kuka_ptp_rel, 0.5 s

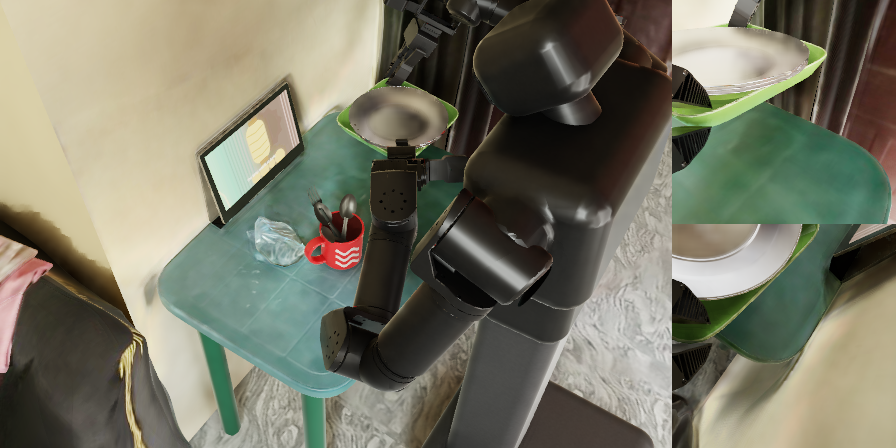R joints -28 -56 15 -97 -12 67 66, 499 -391 107, 32 41 -85, 61 -78 -15, 15. L joints -25 20 -63 -117 -60 11 -52, 345 -185 100, 35 -73 -59, -36 47 -80, 15. Camera -160 805 1138, 37 -55 -75, -83 -56 0

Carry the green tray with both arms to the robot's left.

R: PTP_REL {A1 0.03, A2 0.00, A3 0.05, A4 0.16, A5 -0.03, A6 -0.14, A7 -0.02}
R: GRIP(0.0)
L: PTP_REL {A1 0.08, A2 0.11, A3 -0.15, A4 0.11, A5 -0.01, A6 0.00, A7 0.26}
L: GRIP(0.0)
